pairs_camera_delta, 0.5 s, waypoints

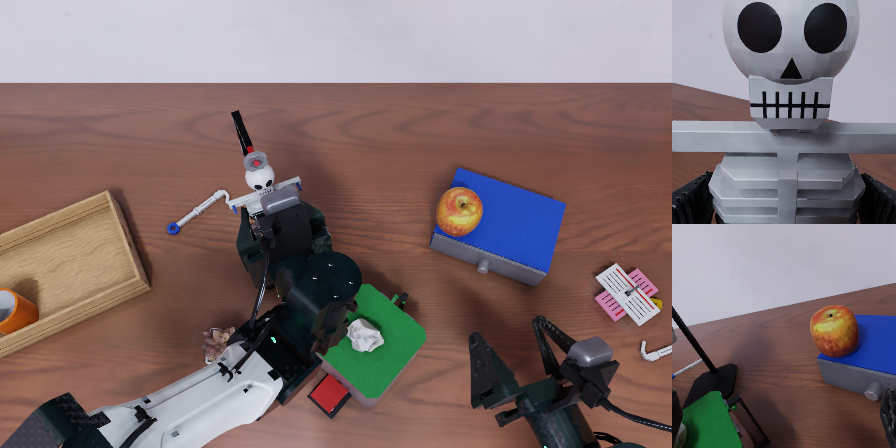R 205 130 623, -33 -82 47, 90 -11 42, 96. L -85 -22 673, -37 -78 51, 93 -35 15, 54. Camera 803, -1 -44 -90

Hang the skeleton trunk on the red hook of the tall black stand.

R: position x=+0 y=+0 z=+0 | L: position x=-7 y=-11 z=+11 rotation rx=+3.1 ry=-2.4 rz=+1.1 grip=-12
